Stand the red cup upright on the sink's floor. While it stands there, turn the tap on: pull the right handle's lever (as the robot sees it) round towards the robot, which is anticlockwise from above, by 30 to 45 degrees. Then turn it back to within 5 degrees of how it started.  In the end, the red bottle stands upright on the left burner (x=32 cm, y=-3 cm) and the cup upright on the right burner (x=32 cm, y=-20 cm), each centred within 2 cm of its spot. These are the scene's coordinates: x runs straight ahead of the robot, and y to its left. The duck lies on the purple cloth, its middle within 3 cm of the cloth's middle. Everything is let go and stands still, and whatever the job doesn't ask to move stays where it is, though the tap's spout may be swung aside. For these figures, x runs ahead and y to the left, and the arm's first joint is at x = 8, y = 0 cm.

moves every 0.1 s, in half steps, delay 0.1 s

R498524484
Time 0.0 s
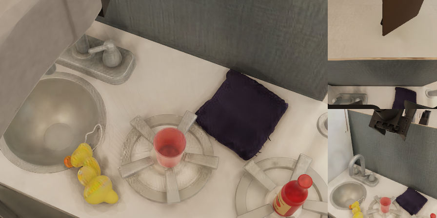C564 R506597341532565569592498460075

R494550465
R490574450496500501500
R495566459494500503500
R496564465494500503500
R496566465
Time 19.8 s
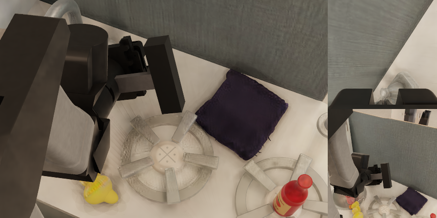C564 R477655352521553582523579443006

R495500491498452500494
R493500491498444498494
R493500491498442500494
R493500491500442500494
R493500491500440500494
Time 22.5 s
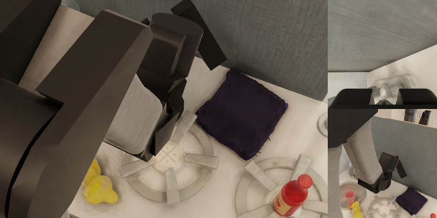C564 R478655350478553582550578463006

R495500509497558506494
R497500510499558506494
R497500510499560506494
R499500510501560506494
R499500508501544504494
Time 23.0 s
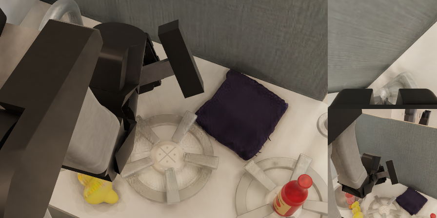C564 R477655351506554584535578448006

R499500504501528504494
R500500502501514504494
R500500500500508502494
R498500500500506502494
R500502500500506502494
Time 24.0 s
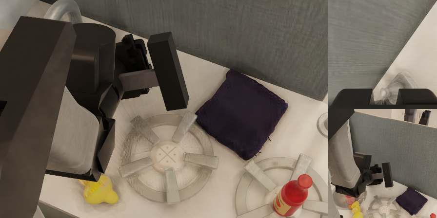C564 R477655352518554583526578443006

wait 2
R500500500500498500494
R500498500500496498494
R500498498500496498524
R500498500500496500524
R500498500500496500522
R506498499
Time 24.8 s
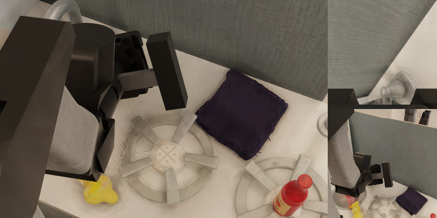C564 R476655352516554583526579444029

R510498501
R510498501
R508496501
R506492503502504498500
R505488505502508498500
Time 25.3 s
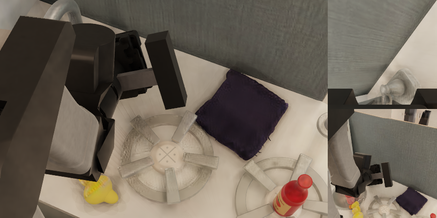C564 R475655352514554583527578444030

R506482497502508498500
R509476491502508498500
R509470481502504498500
R508474469500502498500
R508480453497488490500
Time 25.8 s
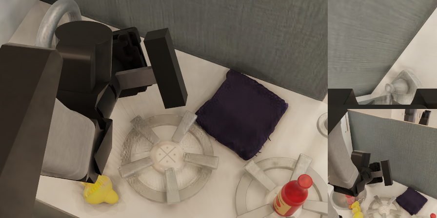C564 R476651351516552584527579445030

R512486439494478483500
R508494437493466475500
R500502437492456471500
R490512438490450470500
R488516438490448468500
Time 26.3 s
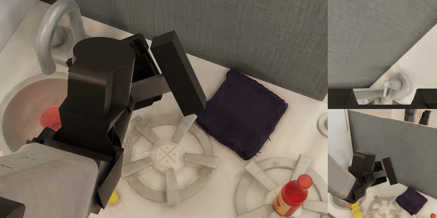C564 R480646341512550586544575450030

R484516439490446468536
R484516439490446468536
R483516441492446469523
R485514446492446469500
R486512450494444467500
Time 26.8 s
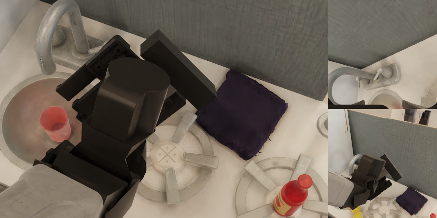C564 R481647331498553585570562463066

R488508454494444467500
R493500461498446466500
R494496465500446466500
R497498463500446466500
R497500463500446466500
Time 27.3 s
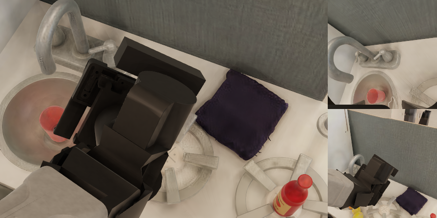C564 R480650322482558579588546486065

R497500461500448466500
R497500461500448466500
R499500462502448466500
R501500464503448464500
R503500464503448464500
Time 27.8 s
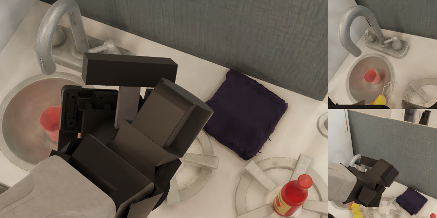C564 R479651315471564571595528514065

R503500464501450464500
R506496467502452466500
R508496471502458468500
R511496475502466472500
R512496485501476478500
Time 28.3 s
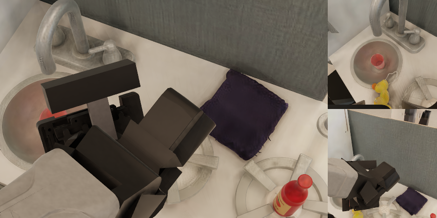C564 R478652308463570561590512541065

R514496488501480480500
R518496488501480478500
R518496488501480476500
R520496486501478476500
R519494492503484480500
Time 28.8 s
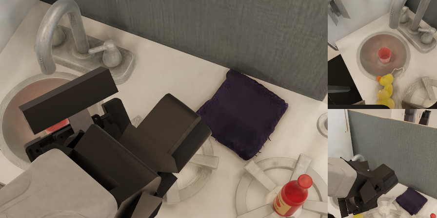C564 R477653304460573555584505554065

R518494498502492484500
R518492502502496488500
R520492505501500490500
R517494506501500492500
R517492506501502492500
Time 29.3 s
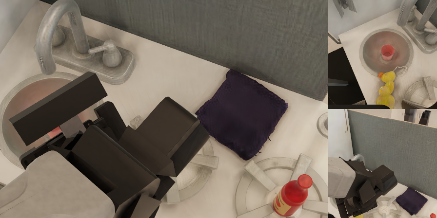C564 R478653303460575553581501559065

R515494506501502492500
R511496506
R506498503
R504498502
R501498504
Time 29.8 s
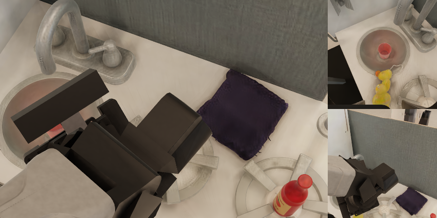C564 R480652303463576553581498559065

R501498504
R501498504
hold
hold
hold
hold
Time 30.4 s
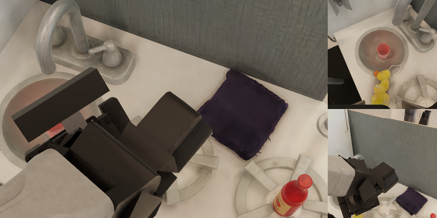C564 R480652303464576554581497559065

hold
R490518513500500502492
R483530526500500502492
R481534524
R482540518
R486540514496506499500
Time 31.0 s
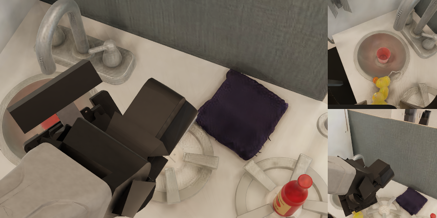C564 R478654307462576554579497561059

R486540514496506499500
R489534509496506499500
R496532503498506500500
R498530498
R495532493
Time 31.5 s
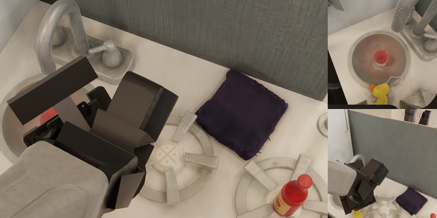C564 R477659311464576554581496559058

R491532489
R491532489
R491532489
R491526489
R492520487
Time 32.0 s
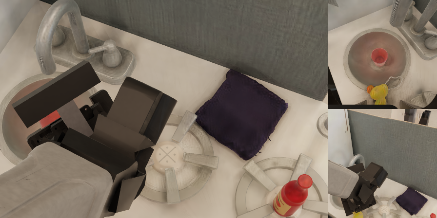C564 R477662312465576555581496558058

R492516487
R492516483494500501500
R490516481494500503500
R488516480494500503500
R490514483494500503460
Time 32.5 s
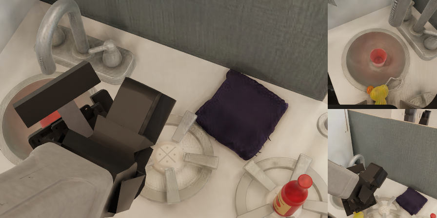C564 R477663312465576555582495558058

R493510489496500501460
R497504496498500502460
R498502498500500500475
R500500498500500500476
R500500500500500500477
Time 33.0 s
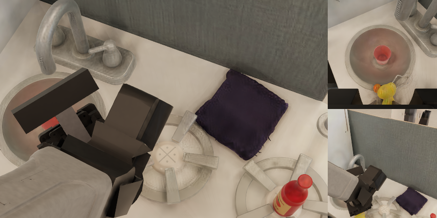C564 R476664310464577554582497558023

R500500500500500500478
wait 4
R500452498
R499406496
R520398505502516500490
R539416511502532502490
R544466500493546509490
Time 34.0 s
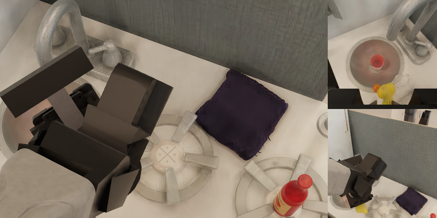C564 R478652313468574560583491555022

R549492498491552511490
R555492513497554508490
R565488527504556502490
R572484536508556499490
R578482538510558497490
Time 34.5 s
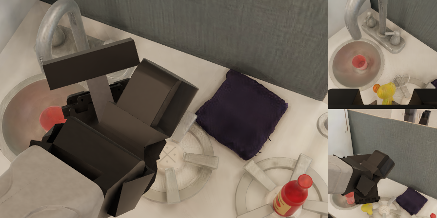C564 R486651313482576563595498530022

R578484538510558497490
R579482541511558495490
R581480541511560495490
R583478541513560496490
R587472542515560494490
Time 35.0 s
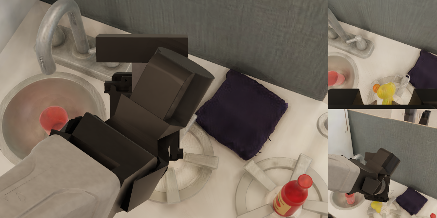C564 R498651318506575566600497494022

R591468544515560494490
R593464546517562492490
R593464546517562492490
R589464544515562492490
R587466544515560492490
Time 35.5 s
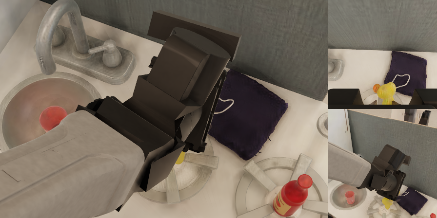C564 R510651322530573561591497460022

R587466544515560492490
R583468543515558492490
R581480541515558494490
R579490541515556494490
R561490530513542494490
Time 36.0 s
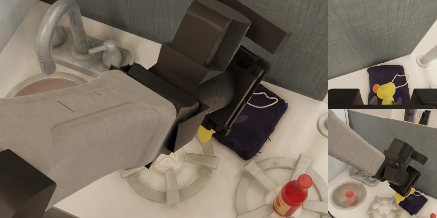C564 R524650327551571549572496430022

R543502526511528493490
R529506522511516493490
R525514523509508493490
R520514521509504495490
R516512518507502495490
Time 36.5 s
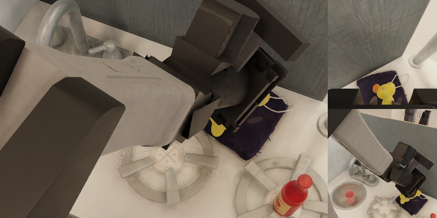C564 R529654329558570542561497420022

R512508514507502495490
R509510509
R505512507
R505516505
R503518504
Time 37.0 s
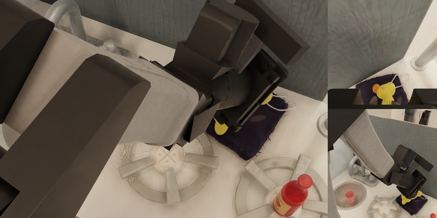C564 R531657331560568543560498420022

R503512504
R503506504
R505500507
R503500506
R503500504
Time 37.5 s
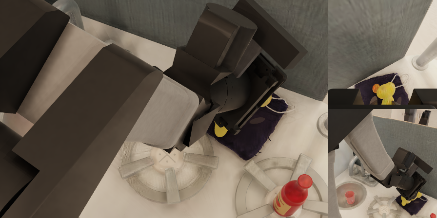C564 R531659331560567543560498420022

hold
hold
hold
hold
hold
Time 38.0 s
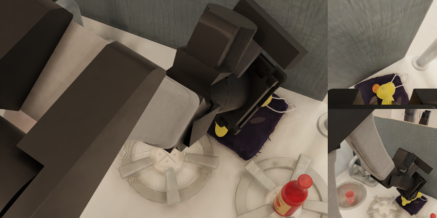C564 R531659331561567543560498420022

hold
R500500502500500500529
R500500500500500500529
R500498502500500500527
R500498502500500500506
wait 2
